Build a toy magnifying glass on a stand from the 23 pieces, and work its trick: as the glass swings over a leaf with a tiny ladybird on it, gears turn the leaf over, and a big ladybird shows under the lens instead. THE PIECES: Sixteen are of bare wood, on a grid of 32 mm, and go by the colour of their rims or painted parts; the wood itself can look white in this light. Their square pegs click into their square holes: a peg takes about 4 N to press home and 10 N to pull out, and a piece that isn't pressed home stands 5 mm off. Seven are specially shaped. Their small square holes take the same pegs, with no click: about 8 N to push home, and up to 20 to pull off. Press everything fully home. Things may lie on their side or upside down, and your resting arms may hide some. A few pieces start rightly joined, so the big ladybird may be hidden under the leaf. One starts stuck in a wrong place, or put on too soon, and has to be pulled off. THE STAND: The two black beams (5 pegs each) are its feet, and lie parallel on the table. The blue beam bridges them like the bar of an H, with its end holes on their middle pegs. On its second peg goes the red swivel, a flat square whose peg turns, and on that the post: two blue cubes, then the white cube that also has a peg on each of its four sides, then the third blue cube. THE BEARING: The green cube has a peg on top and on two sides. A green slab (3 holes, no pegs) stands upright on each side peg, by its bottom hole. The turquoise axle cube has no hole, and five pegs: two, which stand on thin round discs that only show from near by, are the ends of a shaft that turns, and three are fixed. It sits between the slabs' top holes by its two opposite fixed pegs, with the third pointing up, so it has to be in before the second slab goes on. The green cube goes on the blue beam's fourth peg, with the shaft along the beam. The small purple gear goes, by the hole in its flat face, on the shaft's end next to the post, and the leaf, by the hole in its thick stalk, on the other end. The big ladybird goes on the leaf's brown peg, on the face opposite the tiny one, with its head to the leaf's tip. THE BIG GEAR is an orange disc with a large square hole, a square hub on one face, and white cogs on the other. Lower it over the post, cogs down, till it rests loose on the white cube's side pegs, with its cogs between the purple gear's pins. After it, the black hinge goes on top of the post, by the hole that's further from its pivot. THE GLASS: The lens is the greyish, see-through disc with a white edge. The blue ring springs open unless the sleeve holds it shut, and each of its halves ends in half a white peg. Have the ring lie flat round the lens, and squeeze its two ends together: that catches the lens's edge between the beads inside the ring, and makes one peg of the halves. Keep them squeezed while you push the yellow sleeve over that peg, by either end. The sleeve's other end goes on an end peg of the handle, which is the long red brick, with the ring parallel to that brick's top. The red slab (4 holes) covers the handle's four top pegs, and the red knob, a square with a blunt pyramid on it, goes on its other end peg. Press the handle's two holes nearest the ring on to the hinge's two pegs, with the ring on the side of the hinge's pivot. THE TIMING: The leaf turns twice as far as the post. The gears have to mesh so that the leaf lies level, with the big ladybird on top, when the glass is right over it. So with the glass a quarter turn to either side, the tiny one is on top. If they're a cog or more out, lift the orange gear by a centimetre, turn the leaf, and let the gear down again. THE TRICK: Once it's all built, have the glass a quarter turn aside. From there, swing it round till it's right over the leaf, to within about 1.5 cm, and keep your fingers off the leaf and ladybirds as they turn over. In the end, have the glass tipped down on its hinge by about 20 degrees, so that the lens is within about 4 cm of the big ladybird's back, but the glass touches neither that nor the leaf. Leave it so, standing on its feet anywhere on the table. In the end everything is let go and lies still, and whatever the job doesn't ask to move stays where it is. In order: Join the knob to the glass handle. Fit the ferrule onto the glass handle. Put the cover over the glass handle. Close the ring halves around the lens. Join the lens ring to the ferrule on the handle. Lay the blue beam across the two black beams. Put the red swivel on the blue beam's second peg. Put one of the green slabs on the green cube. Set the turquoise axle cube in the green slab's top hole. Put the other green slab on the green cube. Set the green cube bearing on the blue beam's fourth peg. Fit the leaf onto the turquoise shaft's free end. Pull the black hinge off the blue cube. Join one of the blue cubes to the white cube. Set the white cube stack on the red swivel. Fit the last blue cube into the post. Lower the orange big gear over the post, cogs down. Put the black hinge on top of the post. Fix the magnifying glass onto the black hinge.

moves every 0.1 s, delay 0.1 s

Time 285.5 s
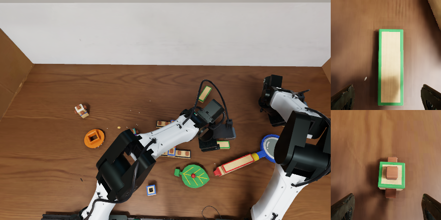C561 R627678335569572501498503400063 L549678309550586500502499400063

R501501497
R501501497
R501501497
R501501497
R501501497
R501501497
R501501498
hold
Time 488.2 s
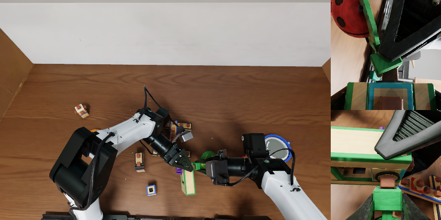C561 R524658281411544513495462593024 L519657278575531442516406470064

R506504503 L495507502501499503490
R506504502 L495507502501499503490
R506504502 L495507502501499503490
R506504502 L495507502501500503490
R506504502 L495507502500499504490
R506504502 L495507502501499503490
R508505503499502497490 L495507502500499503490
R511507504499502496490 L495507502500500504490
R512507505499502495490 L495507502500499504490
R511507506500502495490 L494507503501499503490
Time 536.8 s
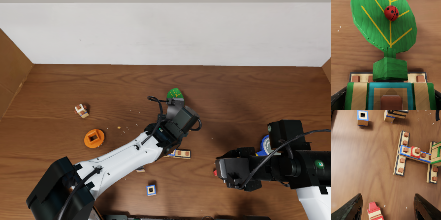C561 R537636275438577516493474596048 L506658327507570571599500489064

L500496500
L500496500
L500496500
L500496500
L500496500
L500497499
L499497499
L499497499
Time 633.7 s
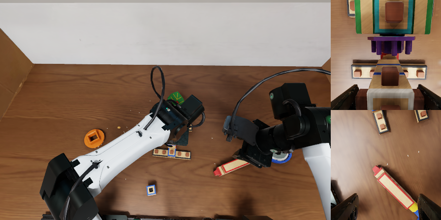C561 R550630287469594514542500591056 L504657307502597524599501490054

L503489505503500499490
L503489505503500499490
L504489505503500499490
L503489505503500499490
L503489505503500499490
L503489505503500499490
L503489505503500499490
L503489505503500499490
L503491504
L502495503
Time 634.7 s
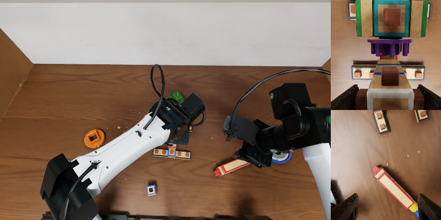C561 R550630287469594514542500591056 L505656308502597526599500490054

L501497501
L500498501
L500498500
L501498500
L501498501
hold
L500498501
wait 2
R497507501502498501506
R495514501504496501506
R490520502508492502513
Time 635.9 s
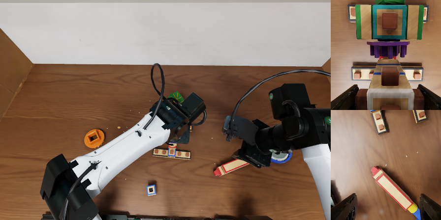C561 R550631288469594516542499591060 L505655308502596527599500490054

R485521504513488504511
R481523506517484505514
R479525506518482505509
R478527505519481505500
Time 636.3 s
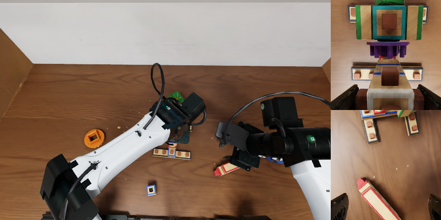C561 R546639292464589529533483593077 L505655308503596527599500490054

R477528505519480505500
R477528504519480505500
R476528503519479505500
R477529502519479505500
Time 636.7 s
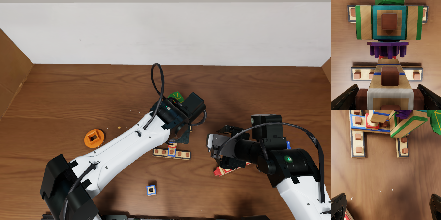C561 R540647296456579542519463591079 L505655308503596527599500490054

R477529502519479504500
R477530501517480504500
R477532501516480504500
R479533500514481503500
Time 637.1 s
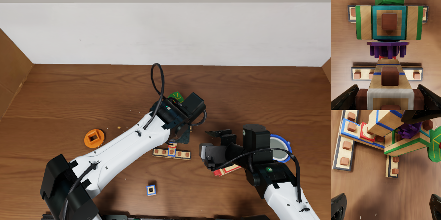C561 R533657301442563552504438579079 L505655308503596527599500490054

R480533497513482503500
R482527496512484503500
R484524496510485502500
R487514498509488502500
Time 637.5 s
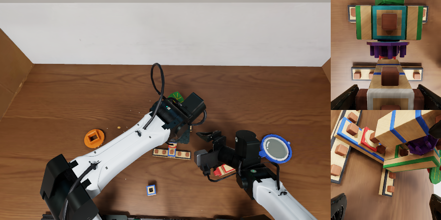C561 R527666303432551553495424565079 L505655308503596527599500490054

R489504501509490502500
R492501499505493501500
R495503497502495500500
R497504497500496500500
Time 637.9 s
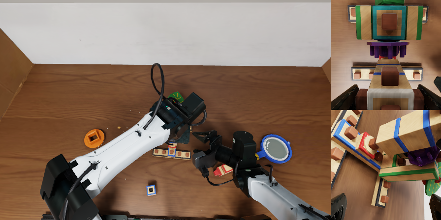C561 R525667305427544552491418557079 L505655308503596527599500490054

R498504497
R499504498
R499503498
R499503499
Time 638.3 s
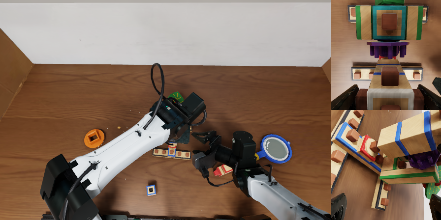C561 R524667304426544551490418556079 L505655308503596527599500490054

R500503499
R500503499
R500503499
R500503499
R500504499
R500503499
R500502500
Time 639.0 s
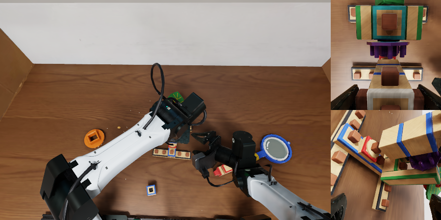C561 R524667304426544550490418556079 L505655308503596527599500490054

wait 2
L498492501501501498490
L495484502502503495490
L496485501502503496490
L497486500502502496490
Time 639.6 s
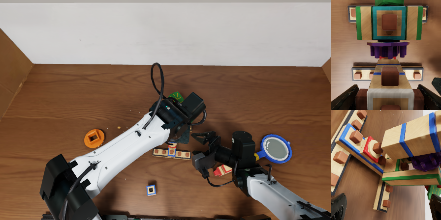C561 R524668304425544550489418557079 L505654308503596527599500489054

L500495498501502497490
L501501497500501499490
L502504497
L502507497499501500490
L501510497
L501512497498500501490
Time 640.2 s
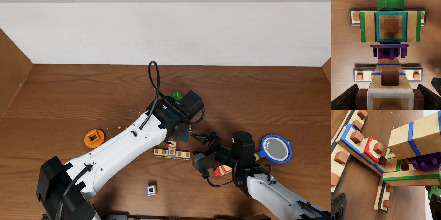C561 R524668304425544550489418557079 L504653309504596528599499488054

L500513497
L500514496498500502490
L500515496498500502490
L499515496498500502490
L499515496498500502490
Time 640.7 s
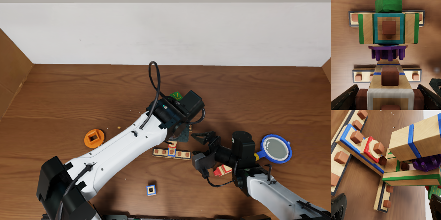C561 R524668304425544550489418557079 L505653309505596529599499488054

L498515496497500502490
L498515495497500502490
L498515495497500502490
L498515495497500502490
L498515495497500502490
L498515495497500502490
L498513495497500502490
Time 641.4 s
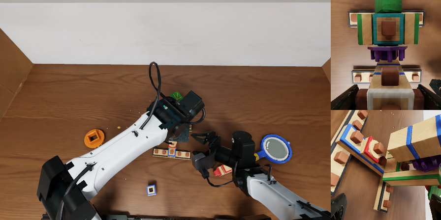C561 R524668304425544550489418557079 L505654309504596529599499488054

L499508497
L501503498
L501501498
L501501498
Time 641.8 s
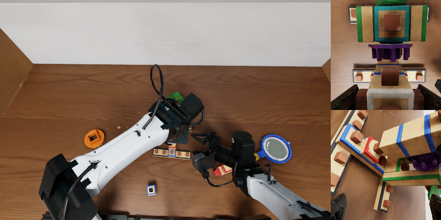C561 R524668304425544550489418557079 L505656309503596527599501488054

L501501498
L501501498
L501501498
L501501499
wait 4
L501502499
L502504498
L502505498
L502505498
L501504499
L500502499
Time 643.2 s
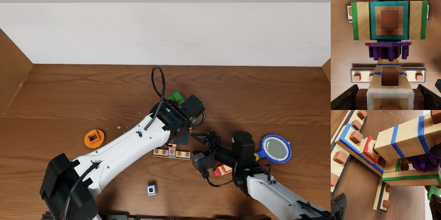C561 R524668304425544550489418557079 L505657308503596527599501488054

L500502499
L501502500
L501502500
L500503499
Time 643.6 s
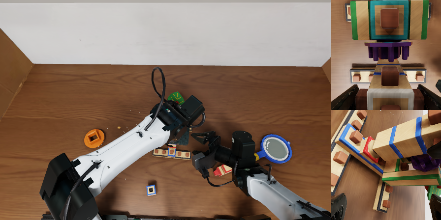C561 R524668304425544550489418557079 L505658308503596527599501488054

L500503499
L500502499
hold
hold
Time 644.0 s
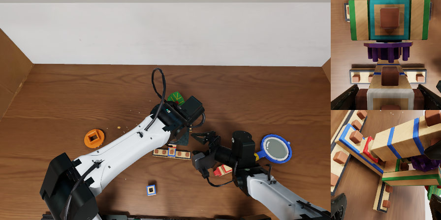C561 R524668304425544550489418557079 L505659308503596527599500488054

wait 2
L497511495497501502490
L494522491495502504490
L491527487492502506490
L488531482489502508490
L486534479487502509490
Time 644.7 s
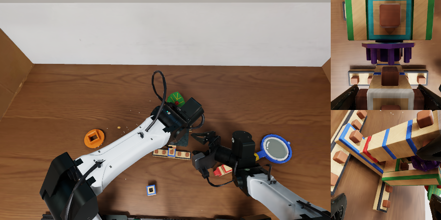C561 R524668304425544550489418557079 L505661308503596527599500488054

L484539476485502510490
L484539476485502510490
L485537477486502510490
L491526485490502507490
L496515493495502504490
L498508497498502502490
L501499502501502500490
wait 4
L500501500500502500526
L500501500500502500526
L500501500500501500520
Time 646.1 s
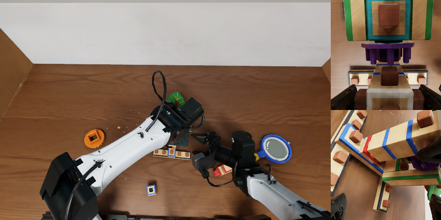C561 R524668304425544550489418557079 L505661308503596527599500487068

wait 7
L501487498
L502476495502501499500
L503461492
L505445494504500496500
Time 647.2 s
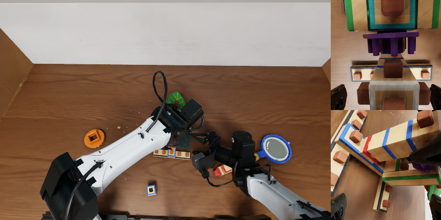C561 R524668304425544550489418557079 L504661305500597524599503485078

L501439489504497494500
L497439483504495493500
L487458465499490494490
L479475452495486495490
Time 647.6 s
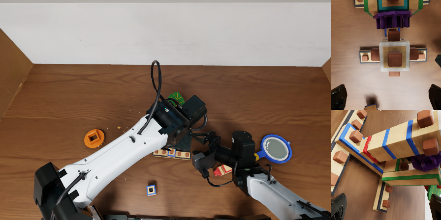C561 R524668304425544550489418557079 L502648300500597522599504485076

L474496445492483495491
L472512442490482496495
L475526446489482497500
L478533449490483496500
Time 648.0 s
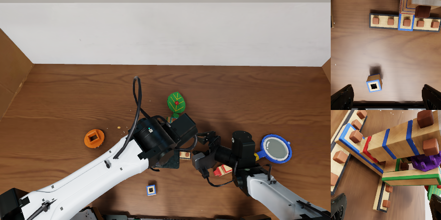C561 R524668304425544550489418557079 L493649283498599514600502497065

L481538456492484496500
L482540458492485497500
L487537469494487497500
L491534477495489498500
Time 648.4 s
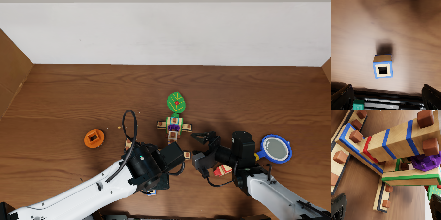C561 R524668304425544550489418557079 L485664268498600504600501509065

L496525488497492498500
L499518493498494498500
L501508497499495498500
L500503498499496500500
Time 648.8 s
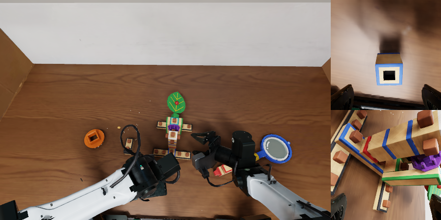C561 R524668304425544550489418557079 L484673265499600501599500514065

L500500498500497500500
hold
hold
hold
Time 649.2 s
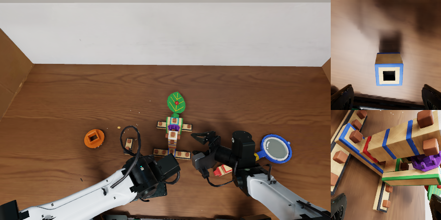C561 R524668304425544550489418557079 L484674264500600501599500515065

hold
hold
hold
hold
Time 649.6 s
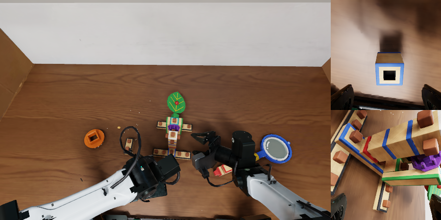C561 R524668304425544550489418557079 L484674264499600501599500517065

hold
L499508500500500500494
L499514500499500501494
L498517499
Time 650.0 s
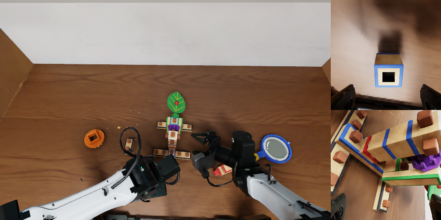C561 R524668304425544550489418557079 L484675264500600501598500518061

L498513499498500503500
L498512499
L499511500
L498512499
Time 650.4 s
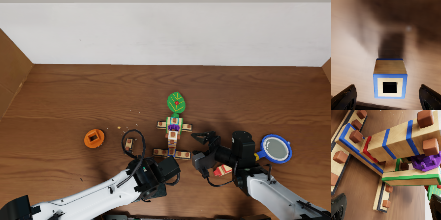C561 R524668304425544550489418557079 L484679264499600501598501518059

L498511499
L499511500500500500500
L500511501
L499509500500500500500
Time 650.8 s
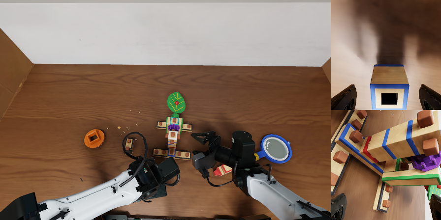C561 R524668304425544550489418557079 L484682264500600501598500518059

L499506500
L498504499
L499502500
L499502500
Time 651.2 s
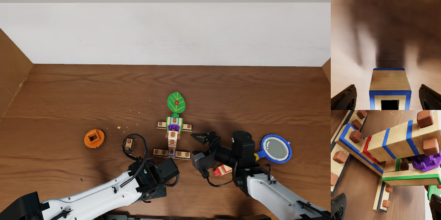C561 R524668304425544550489418557079 L484684264500600502598499518059

hold
hold
hold
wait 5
L500500501500500500460
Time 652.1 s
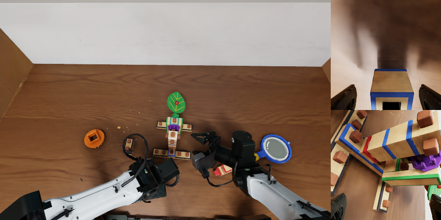C561 R524668304425544550489418557079 L484684264500600501598500518059

L501500501500500500460
L501500500500500500462
L501499500500500500469
L501499501500500499469
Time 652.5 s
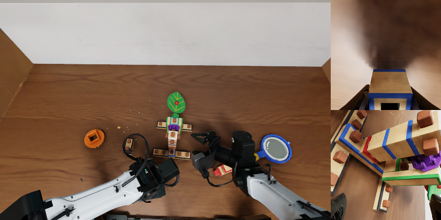C561 R524668304425544550489418557079 L484684264499600501598501518032

L501499501500500499469
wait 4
R499489501498501501500
R498478503496502503500
R496466503492503505487
R495461502487505508487
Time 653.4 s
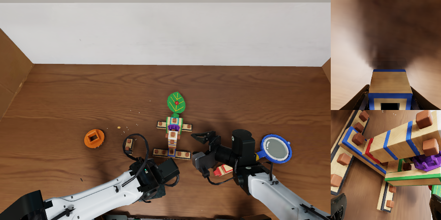C561 R524666303426547547490422562076 L484684264499600501598501518032

R493462498481506509489
R492462496477506511495
R491462495476506512500 L503487502502500499490
R491462495475507512500 L505474504503500497490
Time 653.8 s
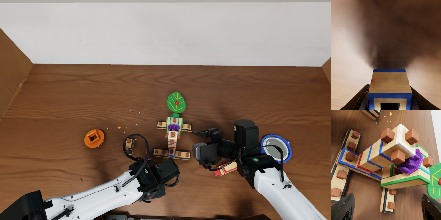C561 R523656302425553540499439579063 L484684264499600501598501518032

R490466494473507512500 L507463507503500493490
R490469495472507512500 L510458511504501489490
R490471494471507512500 L509461511503504483490
R490473494470507511500 L506465511503506479490
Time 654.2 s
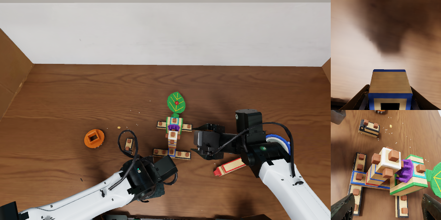C561 R521646300422555529511466593063 L485675265507600503598493517032

R490472494471507511500 L507464511504509476490
R490472494471507512500 L507465509505511475490
R490473493471507512500 L509467508507513474490
R490474493470507512500 L509468506509515475490
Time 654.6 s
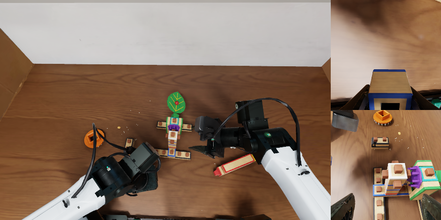C561 R519639298418555518521499598063 L486664271533594509593466512032

R490474494470507512500 L508471503511516477490
R490475494470507512500 L508471503512516478490
R491476493470507512500 L507471503514516479490
R491476493470507512500 L508471503516516479490
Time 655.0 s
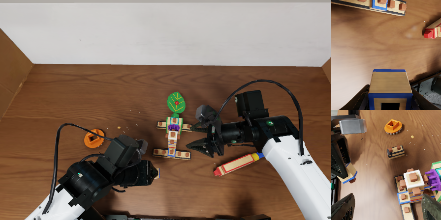C561 R517632296414550508526531591063 L489653275558580516582442496032

R491477493469507512500 L508472502518516481490
R491478494469507512500 L508472501519515482490
R492479493468507512500 L508472501520515483490
R492479493468507511500 L508472502520514484490
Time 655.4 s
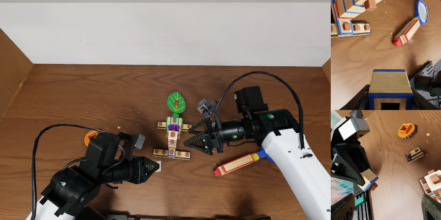C561 R514626295409542500528560575063 L491643279576561524565430472032

R492480491468506511500 L507473502521514486490
R493481489468506511500 L507474501522514488490
R493482489467506512500 L506475500523513489490
R493483488466506512500 L506476501524512490490
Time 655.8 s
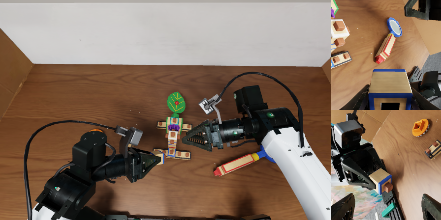C561 R512621293405532496525582552063 L494632282587540528549431447032

R493486485464506511500 L505477501524511491490
R493488482463505511500 L504478501523510493490
R494490482463504509500 L504482503522509494490
R496493481461503508500 L505485505521509496490
